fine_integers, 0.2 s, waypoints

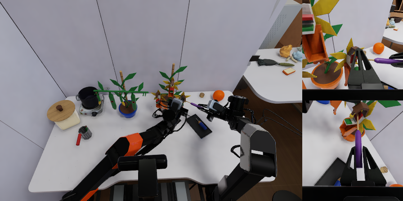R 395 -280 170, 62 70 -34, 77 -47 44, 12. L 421 -191 206, 86 -50 8, -50 -86 3, 0. Camera -88 -18 814, 64 -1 -77, -2 -100 -1
39509,-27950,16950,-18990,-14907,-16670,1164,42137,-19077,20592,18333,-4673,19784,0

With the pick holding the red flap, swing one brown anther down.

39484,-27944,16937,-18988,-14913,-16673,0,42110,-19205,19291,18622,-4842,19776,0
